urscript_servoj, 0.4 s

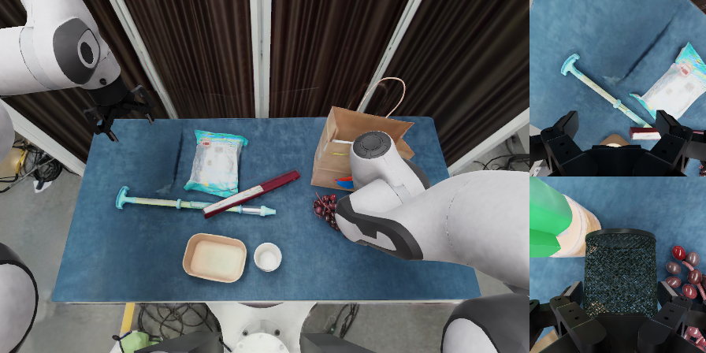R joints -1 9 -2 -144 -34 146 139, 441 -317 80, -6 -32 -95, -39 88 -27, 83. L joints 15 15 -9 -103 -1 106 -75, 573 315 258, -19 -7 -98, 60 -80 -5, 85. Camera 175 -19 872, 41 1 -91, 2 -100 -1
servoj([-0.0261, 0.1605, -0.0382, -2.5147, -0.5983, 2.5476, 2.4196]) # right
rq_move(5) # right
servoj([0.2701, 0.2631, -0.1501, -1.7930, -0.0145, 1.8569, -1.3038]) # left
rq_move(0) # left

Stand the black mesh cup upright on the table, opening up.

servoj([-0.0461, 0.1029, -0.0194, -2.5542, -0.5912, 2.5364, 2.3847]) # right
rq_move(75) # right
